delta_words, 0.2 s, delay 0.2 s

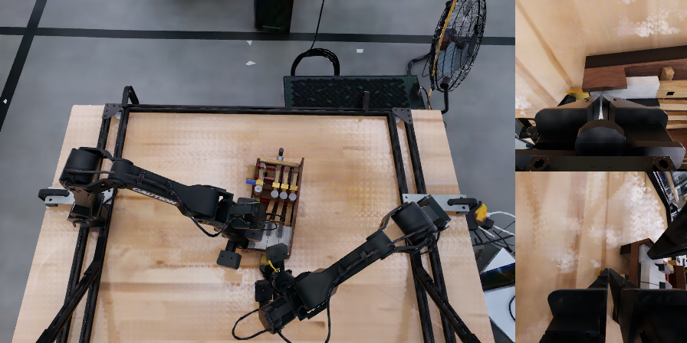R 36 1017 184, -49 70 51, -6 -61 79, 0. L -2 980 246, 41 91 -12, 28 0 96, 0. Camera 1040, 2 91 42, 100 -2 0

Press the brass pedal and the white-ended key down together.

R up 2 tipaway 0 L up 3 tipaway 0
